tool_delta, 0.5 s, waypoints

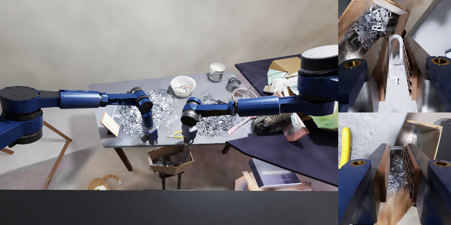R 103 767 406, 0 100 0, 41 0 -91, 13. L -96 767 396, 0 100 0, -64 0 76, 12. Base. Camera 800, 0 77 63, 100 0 0

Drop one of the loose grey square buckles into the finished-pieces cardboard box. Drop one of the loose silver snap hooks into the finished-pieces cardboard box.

R480508507500500499487 L497473508500500523488 B500500500
